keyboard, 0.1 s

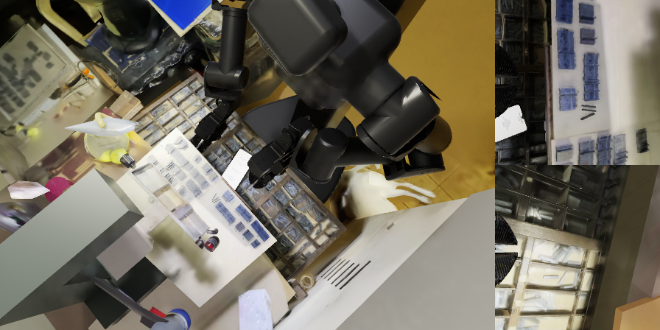R -177 1373 368, -52 75 -41, -76 -17 63, 7. L 31 1141 209, -40 85 -35, -66 1 75, 7. Camera 1176, 1 98 22, 100 -1 0

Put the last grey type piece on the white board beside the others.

R> x1 L> r1 x1
